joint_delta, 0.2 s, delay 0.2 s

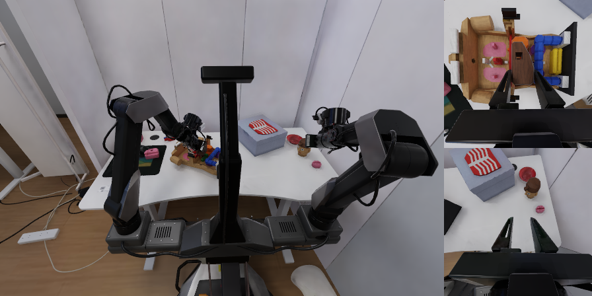R joints -11 60 -25 -2 3 -2, 249 -368 221, 76 -9 -65, -12 -99 0, 34. L joints -33 111 -50 -16 6 -2, 365 109 114, 55 -30 -78, -47 -89 1, 42. Camera -367 25 673, 79 -2 -61, -3 -100 0

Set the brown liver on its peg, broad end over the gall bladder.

R500500500500500500501 L503501504496500497488
